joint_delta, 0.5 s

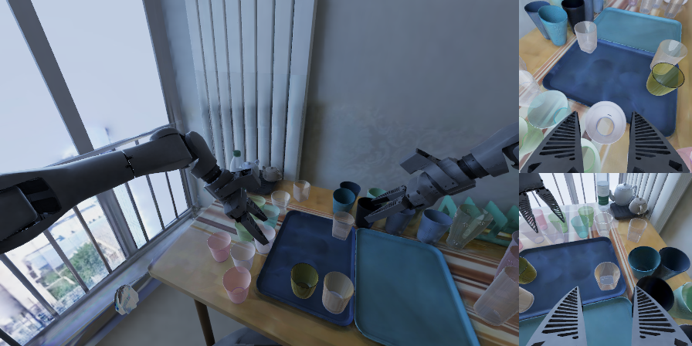R joints -55 -79 -8 -102 36 -43 64, 388 -323 157, 35 51 -79, 82 -57 -1, 89. L joints 7 49 68 -101 -27 41 -61, 372 16 92, 0 -57 -82, -100 -1 0, 89. Base. Camera -118 26 580, 87 1 -50, 0 -100 0

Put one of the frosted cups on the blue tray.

R500500500500500500500501 L510495525518499474520500 B500500500
